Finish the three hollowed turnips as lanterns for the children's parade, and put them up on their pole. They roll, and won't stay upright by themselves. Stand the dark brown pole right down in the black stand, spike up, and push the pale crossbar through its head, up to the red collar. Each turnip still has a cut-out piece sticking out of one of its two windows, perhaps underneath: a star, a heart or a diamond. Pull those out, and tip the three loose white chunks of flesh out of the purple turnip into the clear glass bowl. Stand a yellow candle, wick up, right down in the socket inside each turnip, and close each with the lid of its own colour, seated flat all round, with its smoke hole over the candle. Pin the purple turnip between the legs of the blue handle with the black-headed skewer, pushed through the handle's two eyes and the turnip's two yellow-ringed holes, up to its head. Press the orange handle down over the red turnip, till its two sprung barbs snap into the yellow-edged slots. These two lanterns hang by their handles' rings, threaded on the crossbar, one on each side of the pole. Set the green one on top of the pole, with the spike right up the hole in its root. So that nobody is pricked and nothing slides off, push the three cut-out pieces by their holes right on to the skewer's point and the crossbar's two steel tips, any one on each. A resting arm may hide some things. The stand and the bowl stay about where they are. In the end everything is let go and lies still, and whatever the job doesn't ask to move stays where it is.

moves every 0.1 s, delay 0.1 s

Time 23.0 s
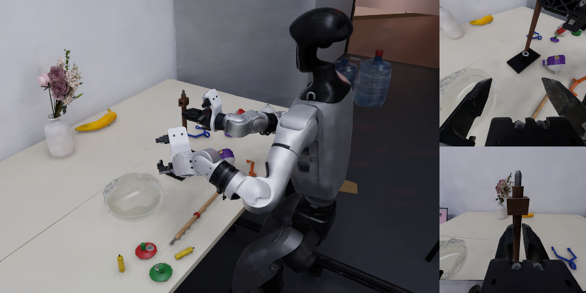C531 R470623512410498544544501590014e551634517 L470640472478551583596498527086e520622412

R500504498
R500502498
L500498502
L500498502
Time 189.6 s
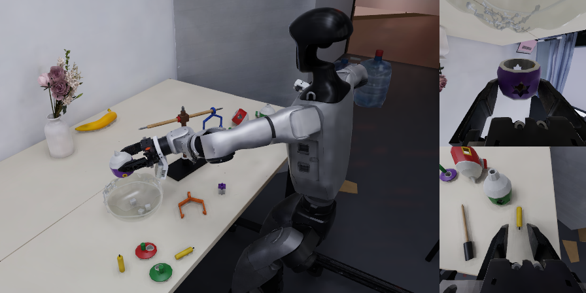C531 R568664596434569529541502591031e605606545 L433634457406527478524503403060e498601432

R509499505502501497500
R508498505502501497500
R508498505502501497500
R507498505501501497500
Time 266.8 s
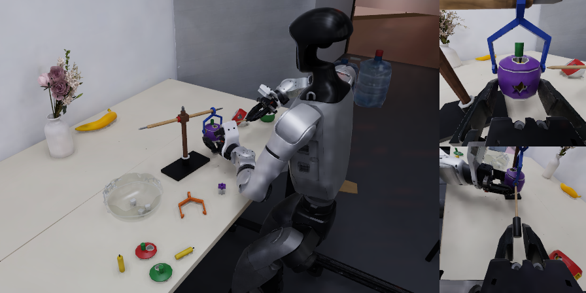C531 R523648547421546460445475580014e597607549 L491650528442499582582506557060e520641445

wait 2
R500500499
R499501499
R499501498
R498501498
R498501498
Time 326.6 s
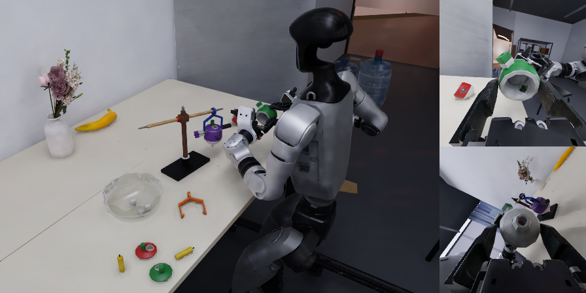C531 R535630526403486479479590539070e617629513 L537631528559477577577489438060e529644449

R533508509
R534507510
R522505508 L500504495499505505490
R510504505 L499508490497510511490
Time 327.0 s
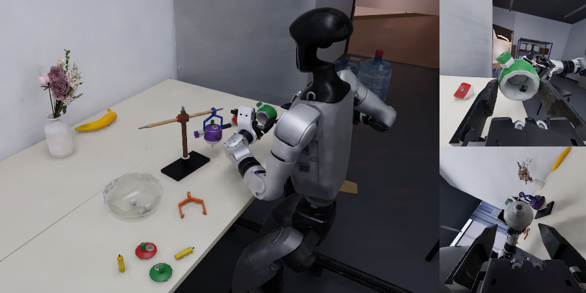C531 R545632528403486479479590538070e621625511 L537631527560477577577490437060e528644449

R503503503 L499513487494513514490
R502503502 L499515486492512515490
R502503502 L498516486491512515490
R501503502 L498516486491511516490
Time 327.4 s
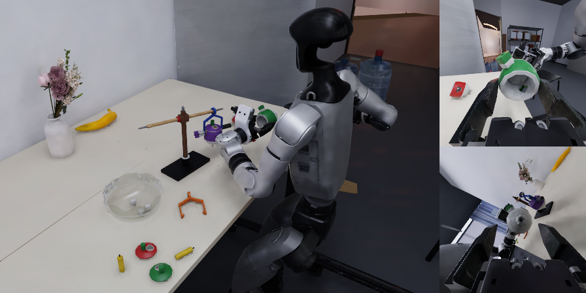C531 R546632529403486479478590539070e622624511 L537634523573492568568499426060e521641449

R501503502 L498515486491511516490
R501503502 L497515485490510516490
R501503502 L496515485490509516490
R501503502 L496515485490509517490
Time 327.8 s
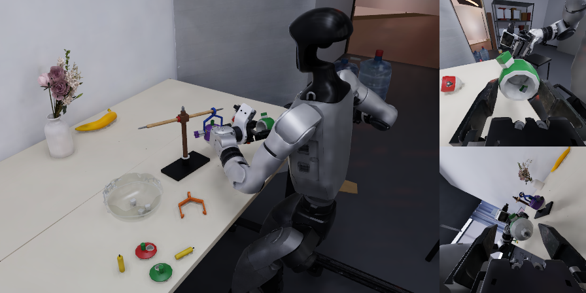C531 R547632529403486479478590539070e622624511 L537639518582514556556503417060e515637448

R501503502 L495515485490508517490
R501503502 L494515485490507517490
R501503502 L494515485489506517490e482481495
R501502501 L494515485489505518490e481479495
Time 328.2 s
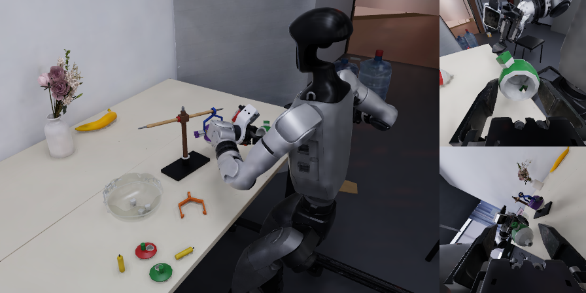C531 R547632529403487479479590539070e622624511 L537643512582537543545504411060e510633447

L494514485488504517490
L496513485489504516490
L493514486489502517490
L491513488490500516490
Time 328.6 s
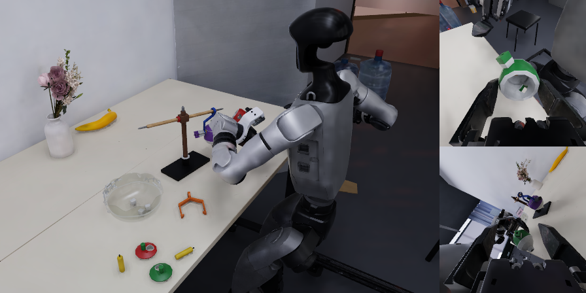C531 R547633529403487480480590539070e622624511 L536648506576558530537500407060e504626446

L491510491492499513490
L492506496495498508490e493488499
L492505497497498507490e493488498
L493505496496497507490
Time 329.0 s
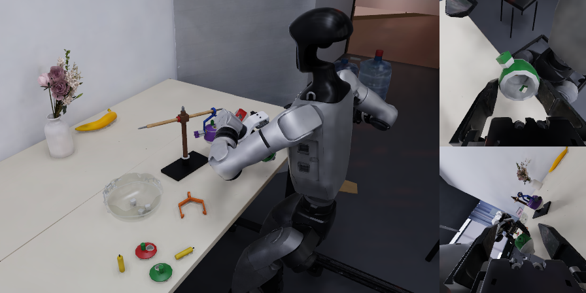C531 R547633529403487480480590539070e622623511 L536652502568570522534497406060e502623446

L494505495496497507490
L492505496496497508490
L490505497496497509490
L490503500498497507490
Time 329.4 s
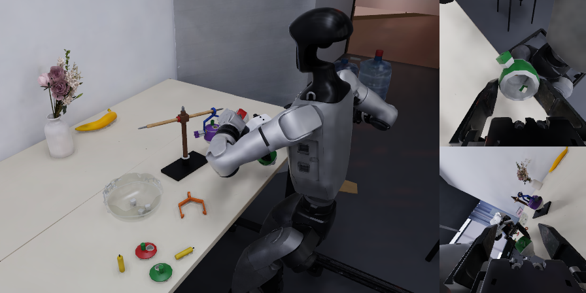C531 R547633529403487480480590539070e622623511 L536653500563576517533494406060e500620446

L491502502499497504490
L491500503500496503490
L491500504501496502490
L491499504501496502490
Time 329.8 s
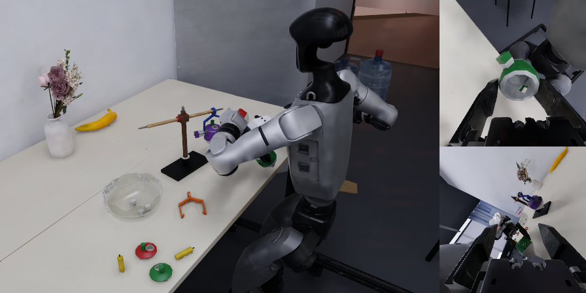C531 R547633529403487480480590539070e622623511 L536654499561578515533493406060e500620447

L491499504501497502490
L491499504501497502490
L491499505501496502490
L491499505501496502490
L491499505501496502490
L491499505501496502490
L491499505501496502490
L491499505501496502490
L491499505501496502490
L491499505501496502490
L492499504501497502490
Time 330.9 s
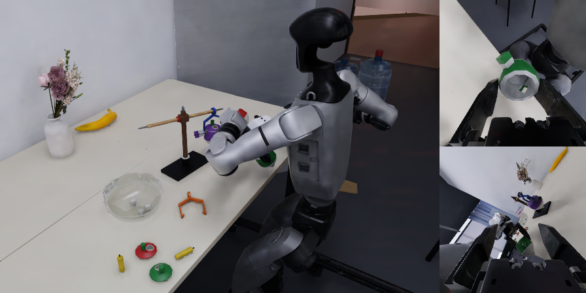C531 R547633529403487480480590539070e622623511 L535654499560578516534493406060e500620447

L495500503
L497500501
L498500501
hold
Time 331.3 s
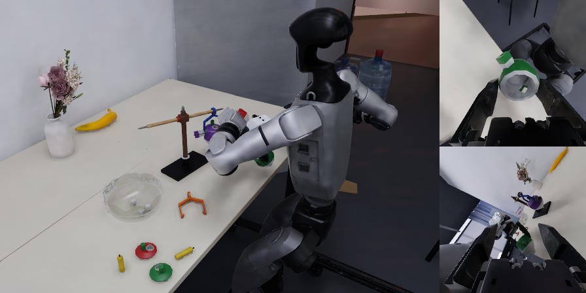C531 R547633529403487480480590539070e622623512 L534654500559579517536494407060e500619447

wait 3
R497504494504494497492
R494508488508489493492
R492511482510485491488
R492512480510484491492
R492512480510484491488
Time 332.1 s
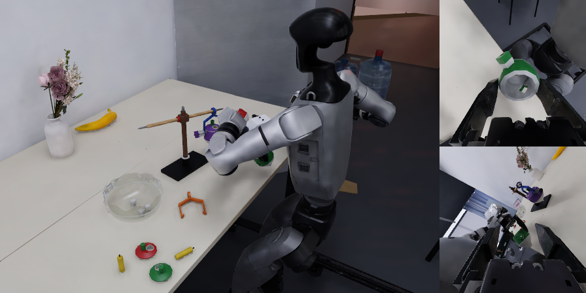C531 R545635526406497467481587545058e621623516 L534654500559579518536494407060e500619447

R493512481510484491492
R493512481510484491488
R493513481510484491491
R493512482509485491491
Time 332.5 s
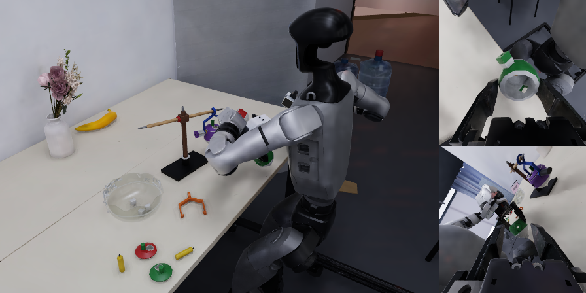C531 R542639519414512450481583553042e619622523 L534654500559579518536494407060e500619447

R495511484508487492495
R496509486506490494500
R498506491503494496500
R498504493503495497500
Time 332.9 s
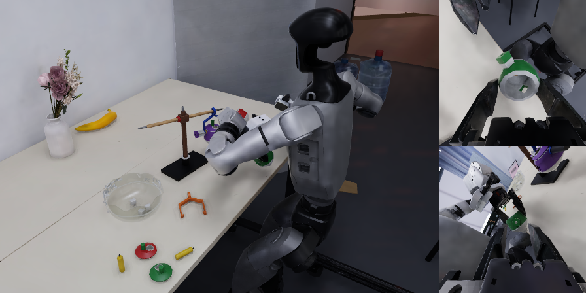C531 R541643515424524440480579557036e615622529 L534654500559579518536494407060e500619447

R498504493504494497500
R497504491504493497500
R497505491504493496500
R497504492504493496500
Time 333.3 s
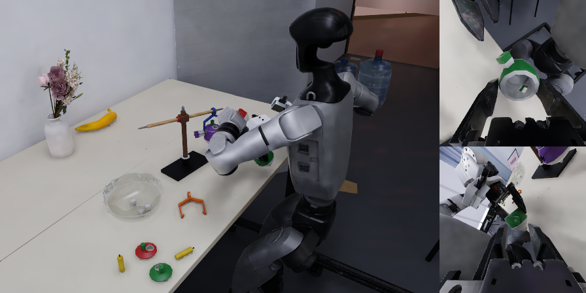C531 R540644512429530437479577560036e613622531 L534654500559579518536494407060e500619447

R498502494502495498500
R499500496
R499499497
R499499498
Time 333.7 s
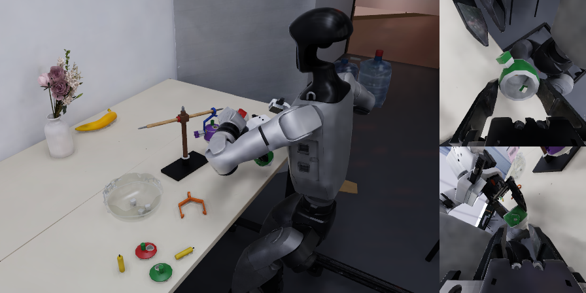C531 R540646511433534434479576561036e611622533 L534654500559579518536494407060e500619447

R499499499
R499498499
R499499499
R499499499
R499499499
R499499499
R499499499
R499499499
R499499499
R499499499
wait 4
R496503495501500498500
R493505491501500496500
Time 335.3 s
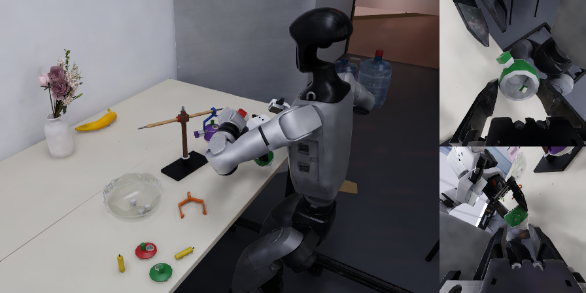C531 R539646511433534434478576561036e611622533 L534654500559579518536494407060e500619447

R493505488501500496500
R495504489500500496500
R496504491
R496503492
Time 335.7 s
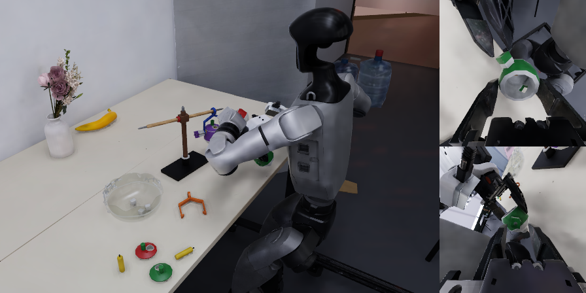C531 R537647508434538435482575563036e609625534 L534654500559579518536494407060e500619447

R496503492
R496503493
R496502493
R498501496
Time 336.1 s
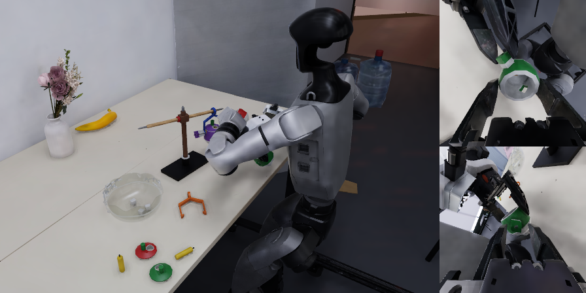C531 R535649505435539435482576563036e607626533 L534654500559579518536494407060e500619447

R499500498
hold
hold
hold
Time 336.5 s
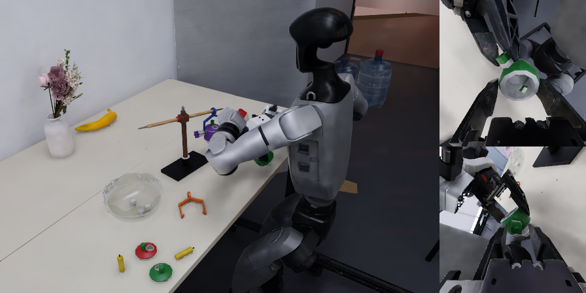C531 R535649505435539435482576563036e607627533 L534654500559579518536494407060e500619447

hold
R500500499500500500471
R500500499500500500471
R500500499500500500485
R500500500500500500490
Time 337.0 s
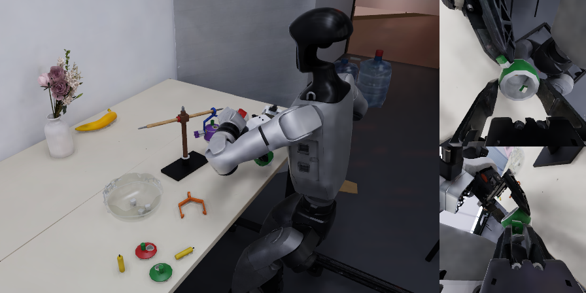C531 R535649505435539435482576563017e607627533 L534654500559579518536494407060e500619447

R500500500500500500490
R500500500500500500490
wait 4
R501499500497497499490 L499501499
R501499501495494498490 L499501498
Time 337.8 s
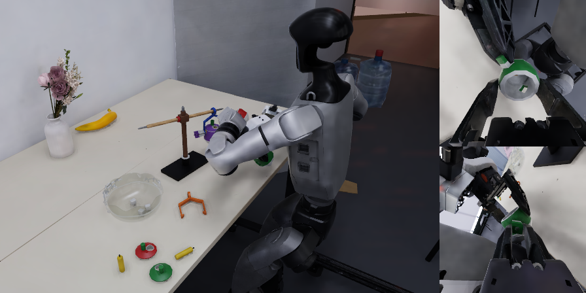C531 R535649505435539435482576563017e607627533 L534654500559579518536494407060e500619446

R502498502500501500490 L499501498
R503498501506510502490 L499502497
R503497502508505499490 L499503496
R501498503506495495490 L497504496
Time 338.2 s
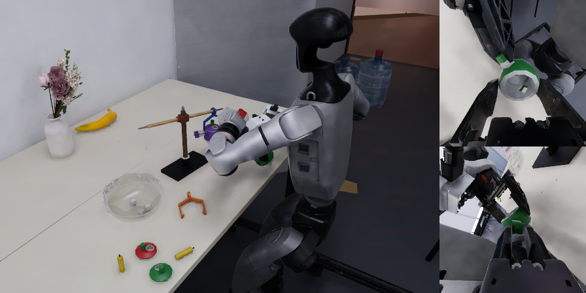C531 R535648505433539437484575564017e608627533 L534654500559579518535495406060e500619446

R501498505497496500490 L496504496
R504499503488502507490 L497505493
R504498505492503506490 L496506492497499500490e498495494
R503497508501500502490 L496505495e498495495
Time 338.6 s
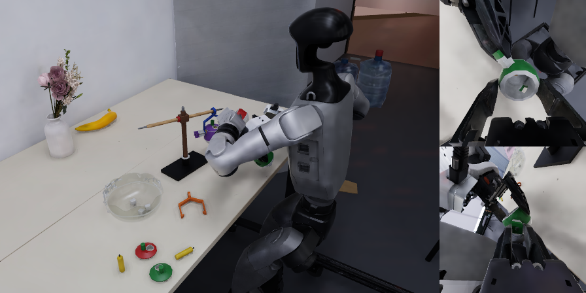C531 R536648505433535434482578560017e608626533 L533654499559579518535495406060e500619445

R503496508505498498490 L498503497
R503495507504499497490 L502502497
R502496505503499498490 L501501497
R501497503 L502501498
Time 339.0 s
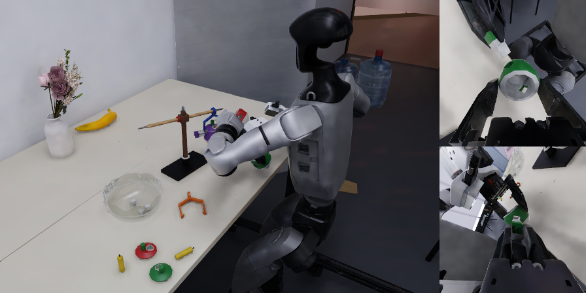C531 R537647508435538435482576562017e608625534 L532655498558580519536496407060e499618444

R500498502 L502501498
L502501498
L503501498
L503501498
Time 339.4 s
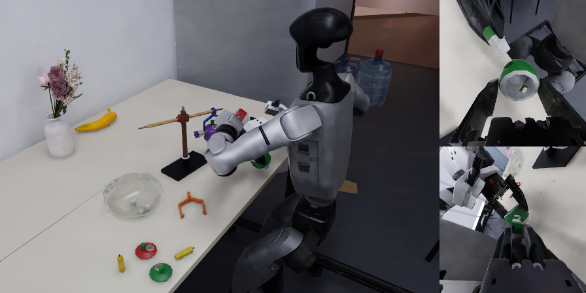C531 R537646508435539434482576562017e608624535 L532655498558580519536496407060e499618444

L503501498
L502501498
L502501498
L502500499
L502500499
L502501499
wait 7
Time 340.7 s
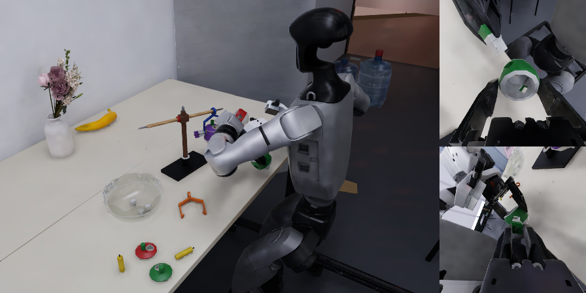C531 R537646508435539435482576563017e608624535 L532656498558579518536495407060e500618444

R490495510498503507490
R480488521497507514490
R482491521498507512490
R481491523498507513490 L491490506503492499490
R478488525498508516490 L483481512505485498490
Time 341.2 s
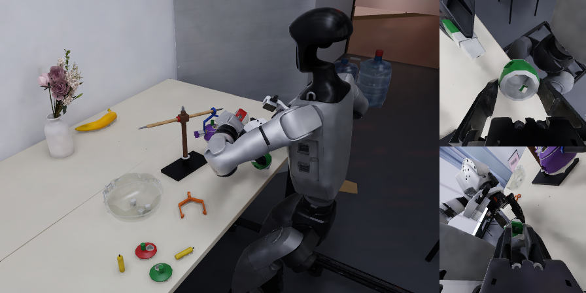C531 R532643513428528437477576561017e607626534 L532655498558579519537495407060e500618443

R482491521499507512490 L484484510504487498490
R483491521498506512490 L483482512505486498490
R479488525498507515490 L479479514506483498490
R483491520498506512490 L482483511505486498490
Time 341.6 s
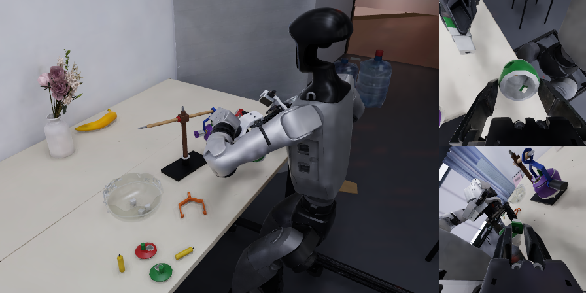C531 R525638520419513443469573561017e604629533 L527650502556576532551499414060e499617441

R483492520498507512490 L482482511505486498490
R480489523498507515490 L479480513506484498490
R483491519498506513490 L482484511505486499490
R485493518499505511490 L483484510505487498490
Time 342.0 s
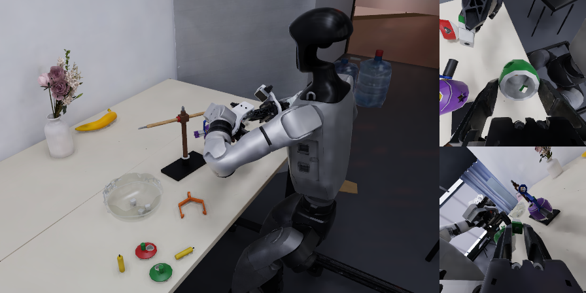C531 R519634528414497450462570561017e599633533 L521644506552572546565503424060e499616440

R485492516499505511490 L482484509504487498490
R483490517499505511490 L482483510504487498490
R489495512499504507490 L485488507503490499490
R490496507500503506490 L486489507503491500490
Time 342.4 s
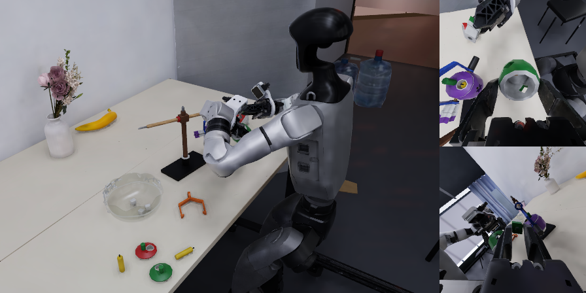C531 R514631534412485455458566562017e593635533 L516639509547568556575504434060e499616439

R490497504500502505490 L488490506503492500490
R489496502500501505490 L488490506503492500490
R491497502500501504490 L489491506503493500490
R492497501500501503490 L490492505502493500490
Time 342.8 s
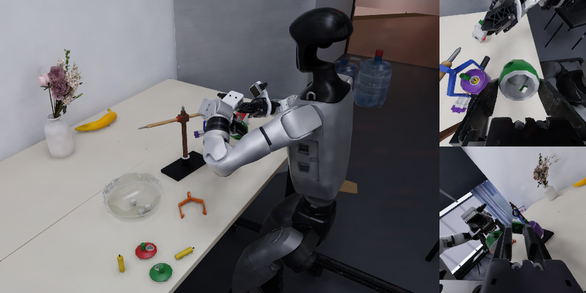C531 R511630536411479459456565562017e590636533 L513636511542566562580505440060e499616440

R492497501501501503490 L491492505502494500490
R491497500501501503490 L491492504502494500490
R492497500501500503490 L492492504502495500490
R495498499 L493494503501496500490
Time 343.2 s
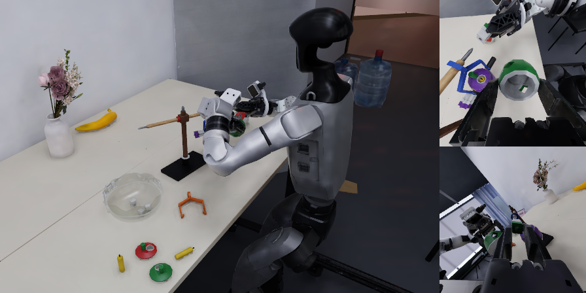C531 R509629537411476460455564562017e588637532 L511634512539564566583505445060e499616440

R497499498 L495496502
R497499497 L495497501
R497499497 L496497501
R498498497 L496497501
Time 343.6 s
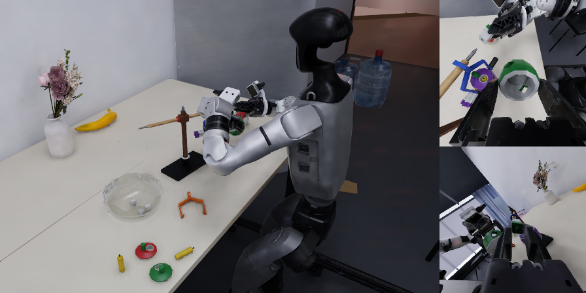C531 R508629538411476461455564562017e588637533 L511634512538564567584505446060e499616440

R498498497 L496498501
R498498497 L496497501
R498498497 L496497501
R498498497 L496497501
R498498497 L496497501
R498498497 L496497501
R498498498 L496498501
R498499498 L497499500
hold
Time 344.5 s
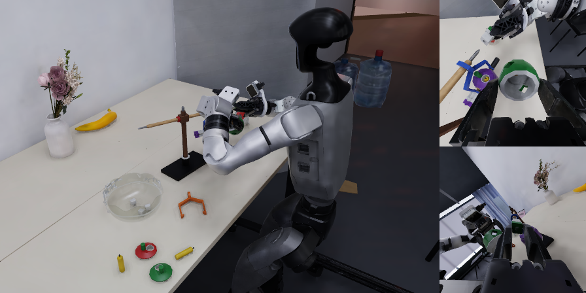C531 R508629537412476460454563562017e587637533 L510633513538564567585506447060e499616440

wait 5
R498500498
R496499496
R496499495
R495498494
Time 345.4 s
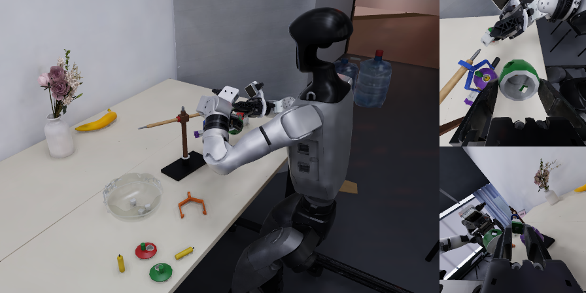C531 R507629536412475460454563562017e587637532 L510633513537564567585506447060e499616440

R495498494
R495499494
R497499496
R499500498
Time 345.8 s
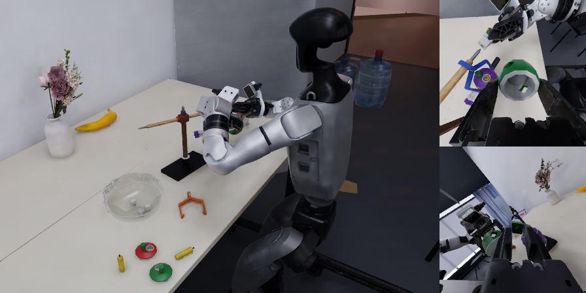C531 R505628534412475460454563562017e586638532 L510633513537564567585506447060e499616440

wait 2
R500500499
R499500498
R499500498
R498499498
R498499498
